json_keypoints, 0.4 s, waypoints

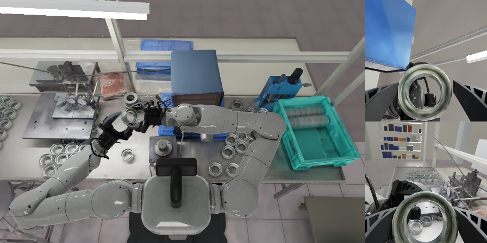R 345 203 361, 19 95 -24, 98 -18 7, 67. L 346 224 344, 49 -68 55, 7 66 75, 80. Camera -155 -14 1159, 51 -1 -86, 0 -100 1
{"right": {"points": [321.6, 88.5, 390.0, 301.8, 210.4, 357.8, 387.5, 194.6, 363.7]}, "left": {"points": [286.4, 305.7, 278.7, 349.2, 257.2, 381.6, 342.2, 191.7, 306.8]}}

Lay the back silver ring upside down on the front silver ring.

{"right": {"points": [311.2, 34.8, 442.5, 296.6, 155.9, 411.3, 371.4, 142.4, 417.0]}, "left": {"points": [300.2, 334.6, 319.7, 353.0, 295.0, 431.6, 367.3, 229.8, 357.2]}}
